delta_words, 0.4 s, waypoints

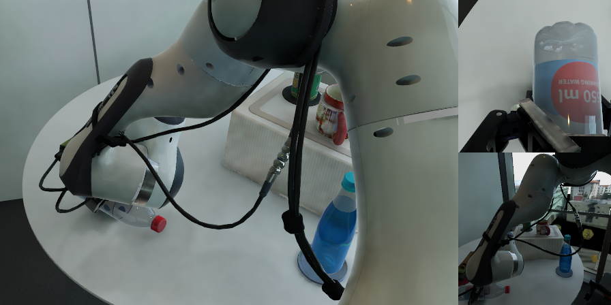R -217 682 673, -43 87 25, 51 1 86, 63. Camera 702, 5 62 78, 100 -8 0

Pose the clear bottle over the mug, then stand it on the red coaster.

R right 1 up 3 tipright 1 close 41
